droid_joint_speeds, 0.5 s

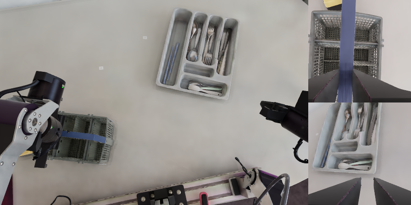R joints -30 50 48 -54 -26 1, 227 -341 219, 64 10 -76, -27 -90 -35, 16. L joints -18 89 85 -88 -14 -92, 258 248 223, 7 25 -97, 95 -30 -1, 15. Camera 147 -1 762, 26 -5 -96, -19 -98 0

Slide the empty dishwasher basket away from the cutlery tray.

[0.00, 0.00, 0.00, 0.00, 0.00, 0.00, 0.80, 0.01, -0.02, -0.08, 0.05, 0.00, -0.01, 1.00]
